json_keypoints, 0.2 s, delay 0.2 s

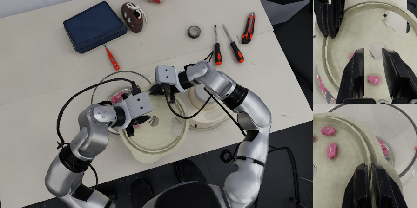R 335 -21 190, 13 82 -56, 98 -18 -4, 7. L 265 19 235, 4 -65 -76, -100 -8 1, 20. Camera 138 30 831, 24 -7 -97, -30 -95 0
{"right": {"points": [319.2, -119.5, 257.1, 321.7, -18.6, 190.8, 348.0, -23.5, 189.8]}, "left": {"points": [260.4, 96.7, 326.4, 245.1, 17.3, 235.4, 285.4, 20.5, 234.9]}}

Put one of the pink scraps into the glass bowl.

{"right": {"points": [320.8, -123.7, 266.6, 313.9, -22.4, 201.9, 333.9, -23.1, 201.7]}, "left": {"points": [259.6, 78.9, 326.8, 245.2, 4.6, 231.6, 284.8, 7.1, 232.0]}}
